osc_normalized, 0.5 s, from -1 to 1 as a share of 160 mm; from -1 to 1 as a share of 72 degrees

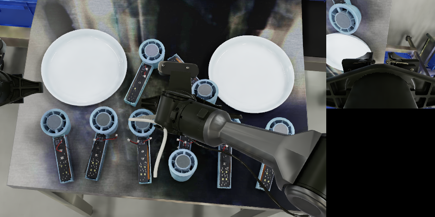R 296 -37 39, 41 -12 -90, 14 99 -7, 0. L 293 312 121, 36 2 -93, -4 100 1, 29. Camera -20 13 859, 35 -1 -94, 0 -100 1

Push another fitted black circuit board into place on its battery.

[-0.021, -0.005, 0.004, -0.003, -0.003, 0.001, 1.00, 0.000, 0.000, 0.000, 0.000, 0.000, 0.000, 0.32]
